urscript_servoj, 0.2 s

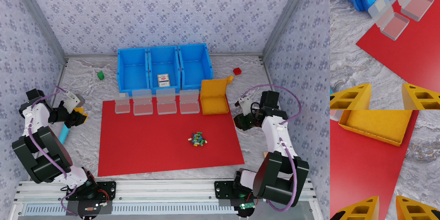R joints -17 70 46 -43 -21 -36, 273 -326 101, 44 23 -86, 40 -92 -4, 17. L joints 30 85 59 -54 44 76, 297 352 130, 46 -53 -71, -75 -66 1, 33. Camera -169 -5 950, 50 0 -86, -1 -100 -1
servoj([-0.3044, 1.2286, 0.7991, -0.7445, -0.3682, -0.6237]) # right
rq_move(208) # right
servoj([0.5262, 1.4874, 1.0364, -0.9477, 0.7744, 1.3304]) # left
rq_move(165) # left

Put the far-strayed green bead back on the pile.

servoj([-0.3615, 1.2515, 0.8469, -0.7224, -0.4953, -0.7676]) # right
rq_move(166) # left
